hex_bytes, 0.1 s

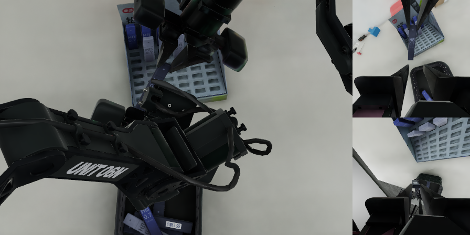R -7 666 382, -51 81 -29, 86 48 -17, 17. L -32 681 282, -12 75 65, 91 34 -23, 29. Camera 838, 1 92 40, 100 -1 0

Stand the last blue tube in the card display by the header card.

8538097FC7CB8A17A3FFF76B8377C57C57737649EA
